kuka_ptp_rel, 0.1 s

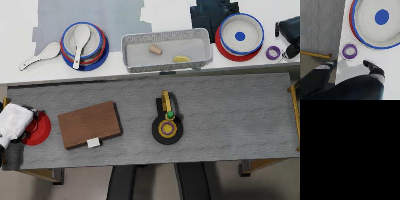R joints -65 -45 64 50 -19 -5 24, 593 -358 61, 0 -1 -100, 98 20 -1, 53, tips -3 83 170, -4 155 178, -13 98 123, -34 102 116, -48 104 110. L joints -27 55 -52 28 38 -12 16, 422 366 -80, 0 -1 -100, 87 -49 0, 47, tips 2 114 134, 1 186 137, 10 127 91, 27 127 89, 49 130 87. Camera 172 20 1004, 28 -1 -96, -4 -100 0

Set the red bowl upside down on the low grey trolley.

R: GRIP(58.8)
L: GRIP(63.9)
